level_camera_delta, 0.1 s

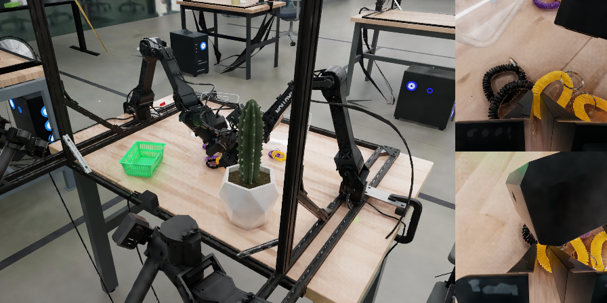R -24 679 1101, -63 75 20, 28 -1 96, 12. L -12 675 1187, 66 75 8, 11 1 -99, 5. Camera 695, 0 50 87, 100 0 0

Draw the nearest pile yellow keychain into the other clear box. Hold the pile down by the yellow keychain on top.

R500500500500500500496 L491488499500500500495
